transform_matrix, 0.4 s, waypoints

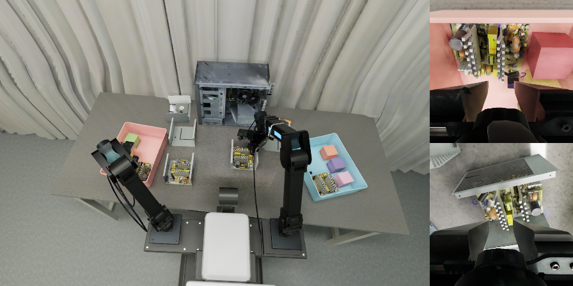R 411 -122 120, 7 26 -96, -96 27 1, 32. L 300 485 101, 33 -6 -94, 17 99 0, 37. Camera -188 37 1146, 51 2 -86, 4 -100 0
right matrix: -0.263 -0.962 0.067 0.411 -0.927 0.272 0.257 -0.122 -0.265 0.005 -0.964 0.120; gripper: 0.032
left matrix: -0.929 0.167 0.331 0.300 0.156 0.986 -0.059 0.485 -0.336 -0.003 -0.942 0.101; gripper: 0.037

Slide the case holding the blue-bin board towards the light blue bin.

right matrix: -0.872 -0.420 0.250 0.404 -0.401 0.907 0.124 -0.146 -0.279 0.008 -0.960 0.126
left matrix: -0.929 0.167 0.331 0.300 0.156 0.986 -0.059 0.485 -0.336 -0.004 -0.942 0.102; gripper: 0.038
